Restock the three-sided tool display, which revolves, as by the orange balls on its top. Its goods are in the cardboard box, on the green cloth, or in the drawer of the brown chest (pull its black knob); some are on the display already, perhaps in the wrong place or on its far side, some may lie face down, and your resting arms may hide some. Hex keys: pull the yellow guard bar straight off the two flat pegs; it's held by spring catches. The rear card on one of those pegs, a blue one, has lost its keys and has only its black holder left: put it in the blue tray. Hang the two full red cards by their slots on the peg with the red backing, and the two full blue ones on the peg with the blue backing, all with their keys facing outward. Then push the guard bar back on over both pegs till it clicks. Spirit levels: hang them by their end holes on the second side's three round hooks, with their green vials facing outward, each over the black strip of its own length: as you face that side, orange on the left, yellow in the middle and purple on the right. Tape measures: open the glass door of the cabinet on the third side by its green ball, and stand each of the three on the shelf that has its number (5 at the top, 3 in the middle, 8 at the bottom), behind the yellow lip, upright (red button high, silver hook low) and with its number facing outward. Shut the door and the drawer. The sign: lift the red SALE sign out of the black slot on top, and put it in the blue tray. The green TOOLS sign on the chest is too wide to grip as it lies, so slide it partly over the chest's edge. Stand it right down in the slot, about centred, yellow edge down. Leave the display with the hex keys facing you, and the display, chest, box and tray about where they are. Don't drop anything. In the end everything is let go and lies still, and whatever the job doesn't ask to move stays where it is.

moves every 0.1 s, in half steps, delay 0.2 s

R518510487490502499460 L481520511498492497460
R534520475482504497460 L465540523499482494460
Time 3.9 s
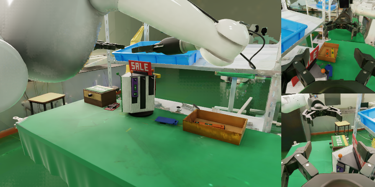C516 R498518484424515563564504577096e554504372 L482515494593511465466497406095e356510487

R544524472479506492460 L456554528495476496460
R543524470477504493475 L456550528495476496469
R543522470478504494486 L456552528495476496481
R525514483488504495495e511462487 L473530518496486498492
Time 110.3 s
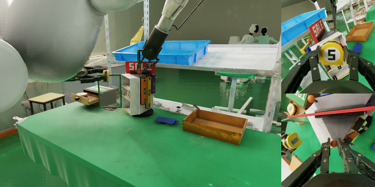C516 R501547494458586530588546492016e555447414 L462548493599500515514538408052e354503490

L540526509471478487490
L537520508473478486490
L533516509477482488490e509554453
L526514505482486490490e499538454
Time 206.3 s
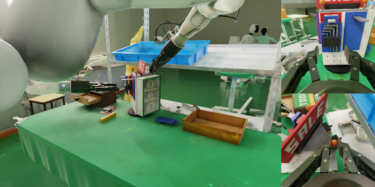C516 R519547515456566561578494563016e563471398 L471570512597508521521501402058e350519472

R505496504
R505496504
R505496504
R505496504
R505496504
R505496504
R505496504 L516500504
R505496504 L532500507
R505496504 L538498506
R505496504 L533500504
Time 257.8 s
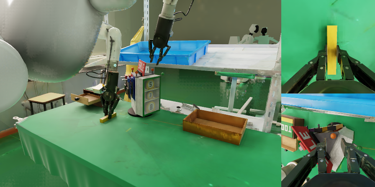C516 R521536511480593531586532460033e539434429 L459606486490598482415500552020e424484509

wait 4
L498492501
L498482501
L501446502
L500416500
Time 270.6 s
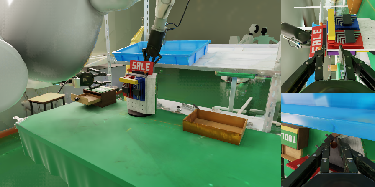C516 R513548525480591537584535459016e538445436 L464555501600499501501600501032e349515475

R486494504
R489494504
R491494505
R495496503
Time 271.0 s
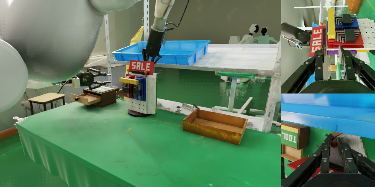C516 R512547525480590537584536459016e538445436 L464555501600499501501600501032e349515475

hold
hold
hold
hold
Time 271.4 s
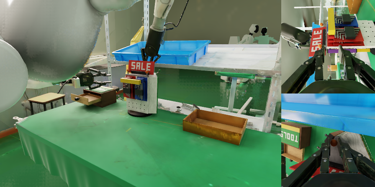C516 R511547525479590538584536460016e538445437 L464555501600499501501600501032e349515475

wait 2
R503498501500500500516 L491506501492504507467
R503496498500500500516 L480510502487508514467
R510482489500500500511 L470516504485512522480
R512468481 L467518503481514527500
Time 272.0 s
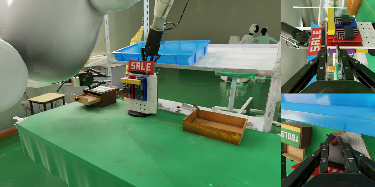C516 R511546526479590538584537460029e538444436 L462556501600504499496600495000e347511477

R515452478502498499511 L465518507480512530500
R514446473501496497510 L464518505480510530500
R511460480502484496507 L464518505483508531500
R505480488506470494500e512512493 L464520505484508532500
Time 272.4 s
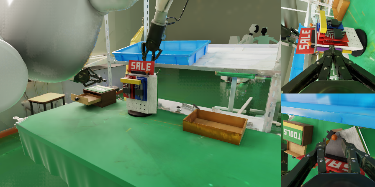C516 R513537522479590538585537462040e540441433 L455559502596523488475595480000e344499483

R503490489508468493500 L464518505484506532500
R502492487508468493500 L464518505484504532500
R503490489508470493500 L464518505485502534500
R502492487507470496500 L465518507487502533500
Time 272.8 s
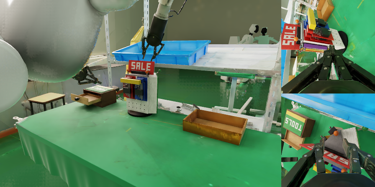C516 R512532520474589538593534487042e542441430 L448563503588543480453582468000e343490486

R499492487509468495500 L463518508490502534500
R501492486509470495500 L463518503488502535500
R499492487509468495500 L464516502488500535500
R499492487509470495500 L467518503490498534500
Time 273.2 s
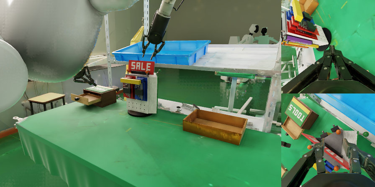C516 R512529518468587538595529513042e544442429 L441567505575561474434563459000e345484489

R498494485509470495500 L465518504492498535500
R500494484511468496500 L464516502491498536500
R499498482511470496500 L465516504493496536500
R498498480510470497500 L465518504493496536500
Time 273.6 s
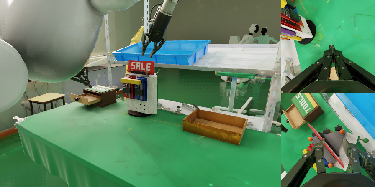C516 R511526516463585537590523538042e545444428 L433570506558576471423540451000e349481494

R495500480510468497500 L465516504495494535500
R496504481511470498500 L465516504496492537500
R495508480512470497500 L463516503498494536500
R498512480512470497500 L464516505500494535500
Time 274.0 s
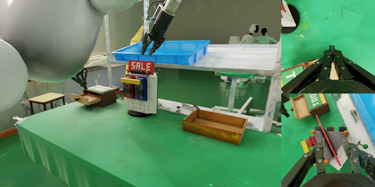C516 R509525513456583535578515561042e547446427 L426573507538588470419516444000e356478500

R496514481512470497500 L464516505501492537500e544464528
R497516483512470497500e503510501 L464516505501490537500e548458527
R497516483513470499500e503510501 L466514509504490535500
R500518484512472497500 L464514510507490535500
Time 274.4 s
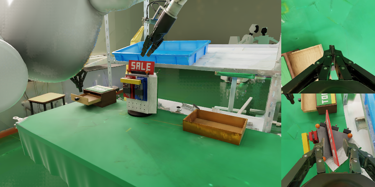C516 R508527510450580533561505579042e548450427 L418576508516595472422494437000e365473506

R499514487506484499500 L462514506507490535500
R500508493 L462516506509490534500
R502504496 L465514507509492532500e557466515
R502506496 L471510506508494525500e554462513
